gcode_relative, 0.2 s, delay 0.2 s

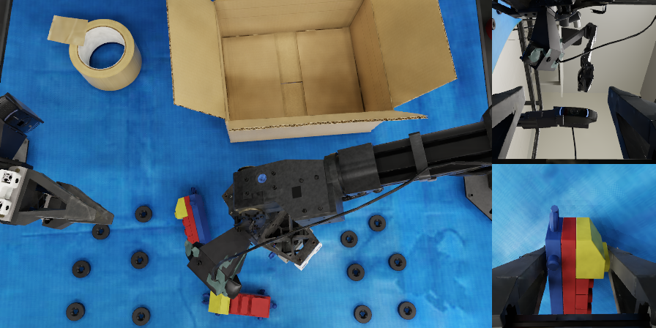R -107 -53 39, -18 -24 -95, 64 71 -30, 38. L -92 189 195, -19 -98 0, 0 0 100, 56. Camera -135 11 681, 21 -2 -98, 1 -100 2

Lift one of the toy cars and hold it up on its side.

T1 G91 G1 X-14.2 Y5.7 Z20.7 A5.0 B-1.5 C16.2 S24.4
T2 G91 G1 X-6.1 Y-26.9 Z-10.1 A0.0 B0.0 C0.1 S56.4
